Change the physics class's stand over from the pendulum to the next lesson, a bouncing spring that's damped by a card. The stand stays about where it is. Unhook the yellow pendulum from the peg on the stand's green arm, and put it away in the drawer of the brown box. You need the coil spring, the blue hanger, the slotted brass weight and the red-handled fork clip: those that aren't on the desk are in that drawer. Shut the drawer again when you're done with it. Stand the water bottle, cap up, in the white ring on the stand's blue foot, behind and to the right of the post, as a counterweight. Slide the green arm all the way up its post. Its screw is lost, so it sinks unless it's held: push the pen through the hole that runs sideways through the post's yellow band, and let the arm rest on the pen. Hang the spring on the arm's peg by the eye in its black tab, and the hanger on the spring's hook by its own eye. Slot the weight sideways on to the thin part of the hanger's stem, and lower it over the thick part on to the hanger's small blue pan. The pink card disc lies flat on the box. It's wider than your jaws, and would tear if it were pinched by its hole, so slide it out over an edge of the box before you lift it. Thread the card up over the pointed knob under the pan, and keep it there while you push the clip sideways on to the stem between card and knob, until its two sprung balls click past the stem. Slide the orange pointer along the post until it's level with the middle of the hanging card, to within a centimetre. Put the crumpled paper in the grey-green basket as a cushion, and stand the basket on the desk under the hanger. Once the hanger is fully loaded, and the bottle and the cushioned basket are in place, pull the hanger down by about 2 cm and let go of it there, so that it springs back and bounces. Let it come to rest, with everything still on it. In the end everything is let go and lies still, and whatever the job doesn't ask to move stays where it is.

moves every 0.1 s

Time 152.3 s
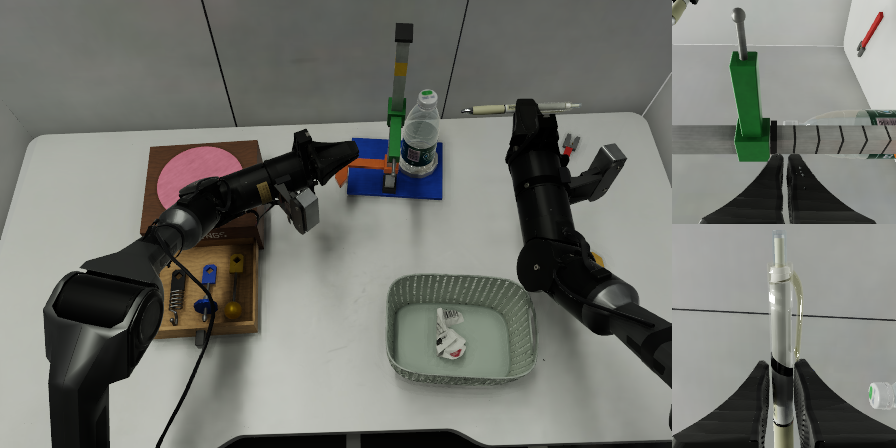C561 R557644371501498600505600502010 L506671374591502540498600500000

R487488524513504504491 L530503502503503498500
R489492522508503503491 L523505504
R491495521505502501491 L518506506
R491496521504501500491 L516506506
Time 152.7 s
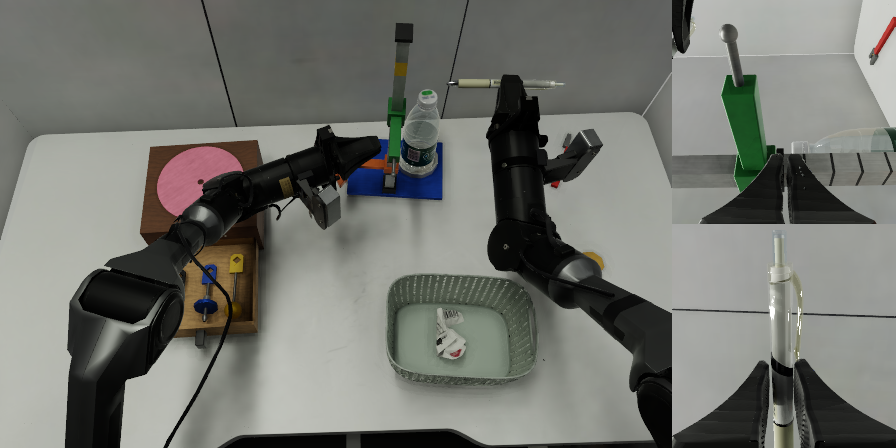C561 R553641378504489599501599511010 L513670376592500539499600503000

R492498518 L515506505
R493499515 L514506503
R494500513 L512507503
R495501512 L511507502
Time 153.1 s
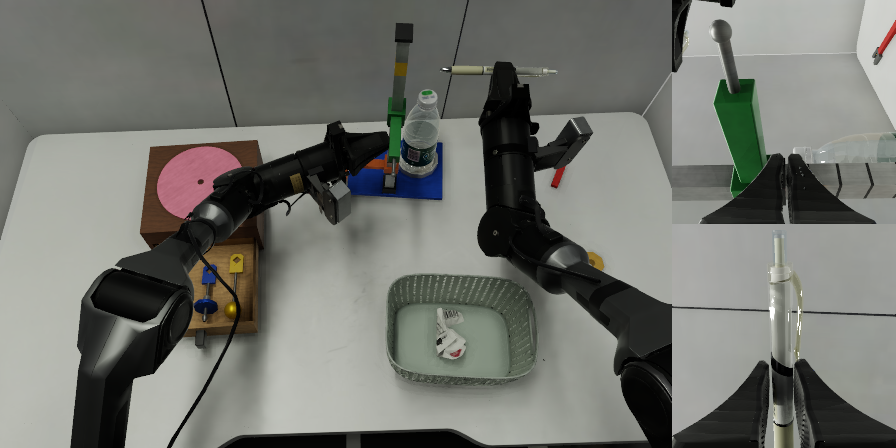C561 R552639382504486599500599514010 L517670377592500539499600503000

R494503512 L510507502
R494503512 L510507502
R493504513 L510507501
R495505510 L509508500
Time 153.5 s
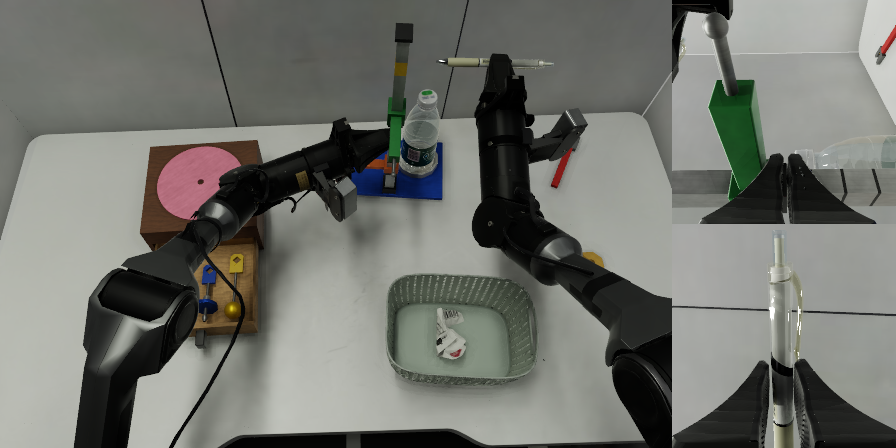C561 R550639385505486599500599514010 L519670378592500539499600503000

R496505507 L507509499
R497505505 L505508499
R497505505 L504508499
R497505505 L504508499
R497505505 L504508499
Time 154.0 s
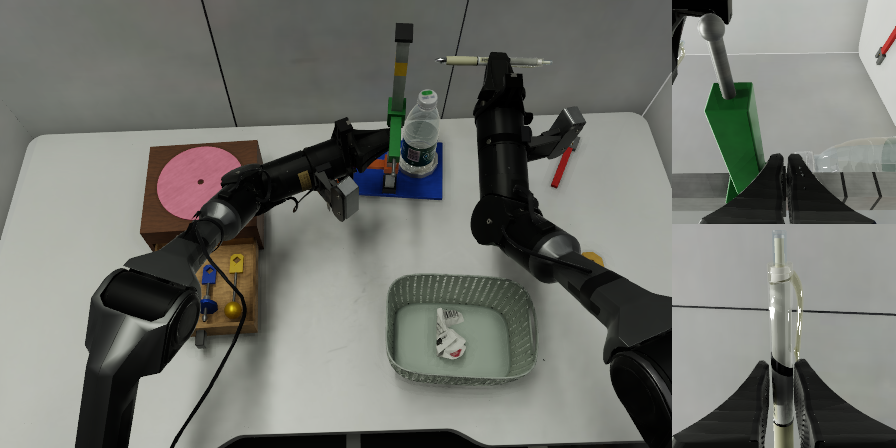C561 R550639385505486599500599514010 L519670378592500539499600503000

R497505504 L504508499
R497506504 L503507498
R498505503 L502504499
R498504503 L501501499
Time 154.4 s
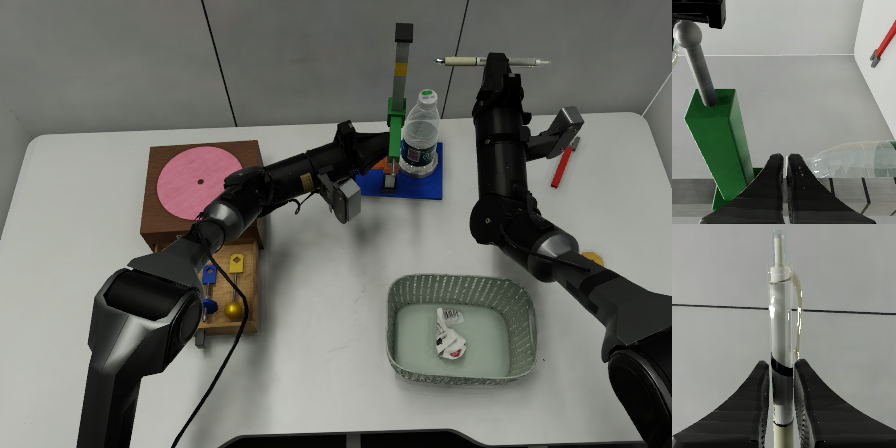C561 R550639386504487599501599513010 L520672378592501539499600502000

R498503503
R498503503
R498503503
R499503503
R499503502
R499503502
R499502501
R499502501
R499502502
R499502501
R499502501
R499501501
R499501501
R499502501
R499502501
R499501501
R499502501 L500495498500500499500
R499502501 L500488497
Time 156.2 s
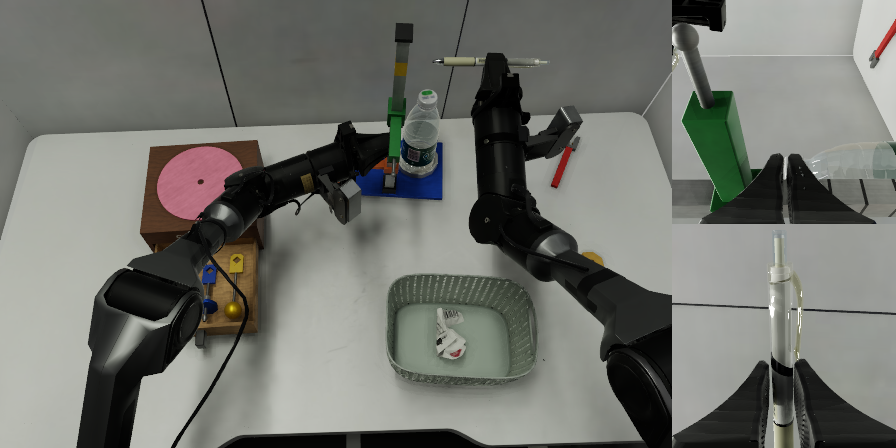C561 R550640386504487599501599513010 L520672378592501539499600501000

R499502501 L500478496
R500502501 L500467496500501498500
R499501501 L499458497
R499501501 L499454498
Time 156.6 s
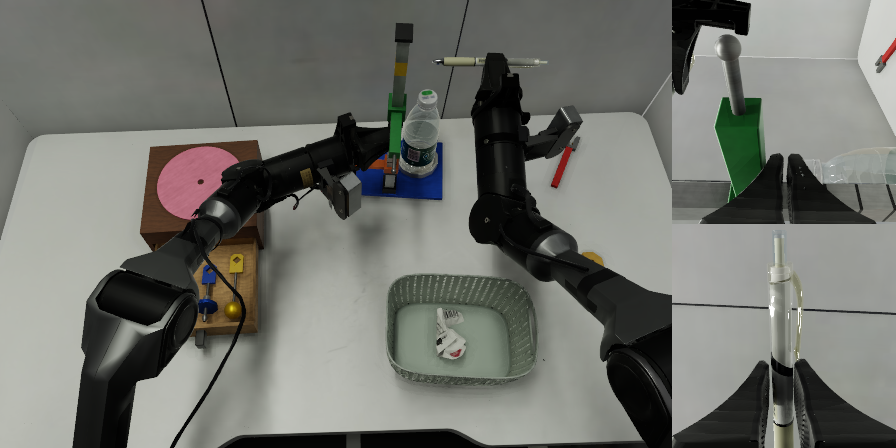C561 R550640386504487599502599513010 L520666377592502538499600498000

R499501501 L499447499
L499442499503500499500
L499444499503500499500
L499450499503500499500
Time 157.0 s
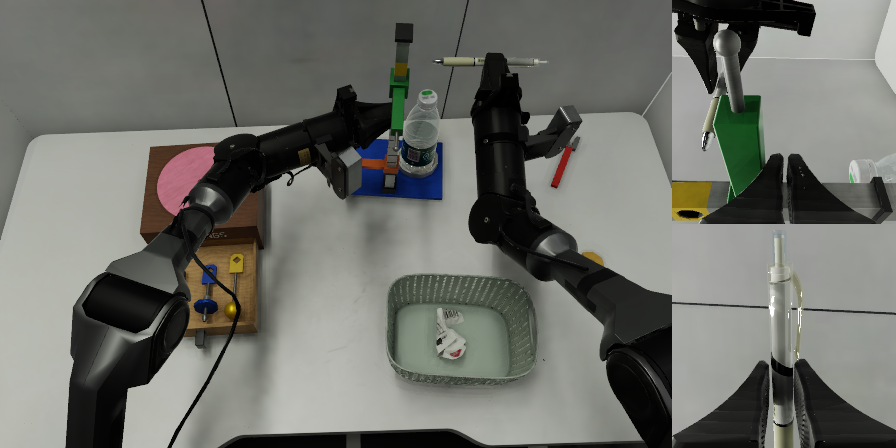C561 R550640386504487599502599513010 L520653377592502538498600498000

L499457498503500499500
R497501501500501501491 L499463498
R495501501 L499467498
R494501500 L499470499502500498500
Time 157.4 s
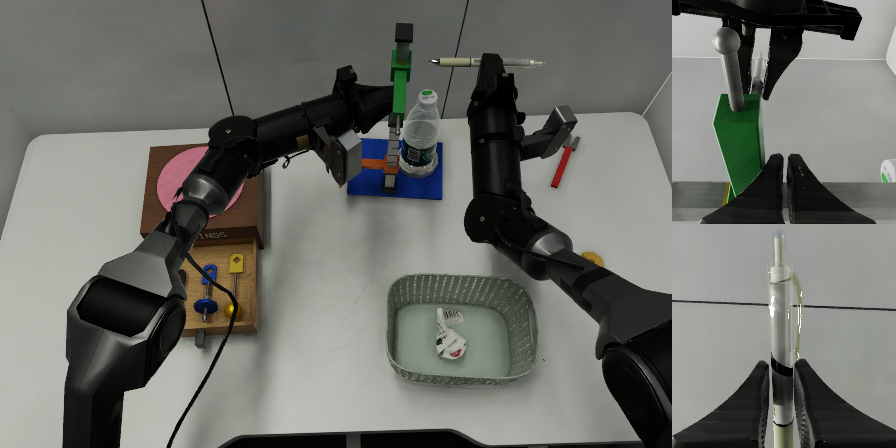C561 R548641386504488599501599512010 L520645378593503538498600499000

R495500500 L499472499502500498500
R496499500 L499474499503499498500
R498498500 L499477498503499499500
R497498499 L499477498503499499500
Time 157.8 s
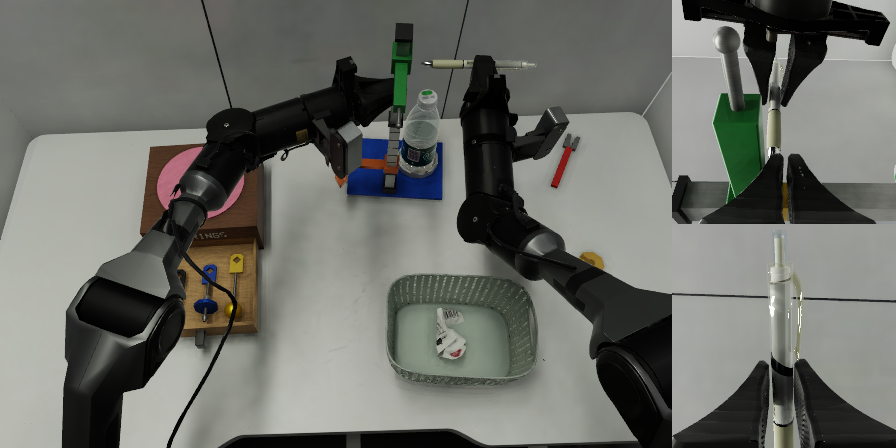C561 R546642386504489599501599511010 L520642378593503538498600498000

R496498499 L499476498503500498500
R495498499 L499476498503500498500
R498497499 L499479497503500498500
R501497500 L499482498503500498500
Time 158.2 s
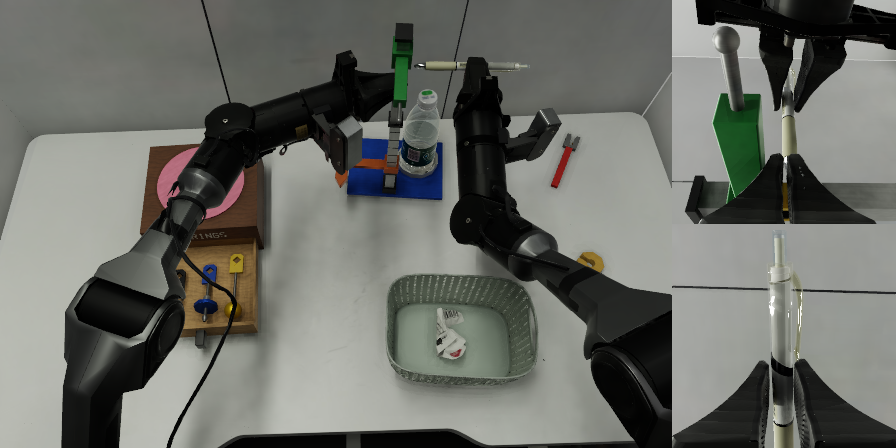C561 R544642386504489599501599511010 L520640378593502538498600498000

R503496500502502500491 L499484498503500499500
R503496500502502500491 L499484498503500499500
R503496499 L499485498503500498500
R502496499 L499485498503500498500
